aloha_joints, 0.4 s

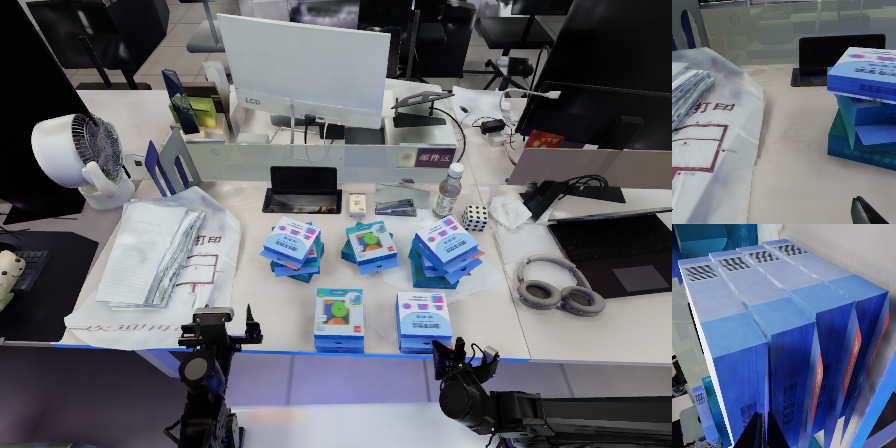R joints 80 45 8 -9 56 138, 177 -153 82, 88 22 -42, -44 4 -90, 2. L joints 4 1 1 -6 0 5, 244 313 142, 99 5 -15, 4 -100 -7, 88. Camera -99 62 858, 63 1 -77, -1 -100 -2
[0.064, 0.024, 0.010, -0.100, 0.003, 0.080, 1.00, 1.389, 0.777, 0.145, -0.164, 0.980, 2.414, 0.02]

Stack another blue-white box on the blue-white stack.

[0.064, 0.024, 0.010, -0.100, 0.003, 0.080, 1.00, 1.407, 0.776, 0.151, -0.198, 0.996, 2.439, 0.19]
